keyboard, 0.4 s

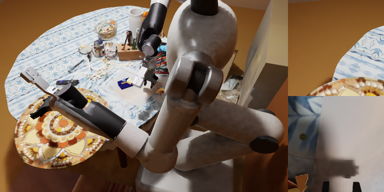R 22 881 811, -5 100 2, -89 -5 45, 29. L -420 741 555, -74 60 31, 39 1 92, 69. Camera 924, 0 77 64, 100 0 0

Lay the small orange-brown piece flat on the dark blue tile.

R> d21 f1 s10 e8
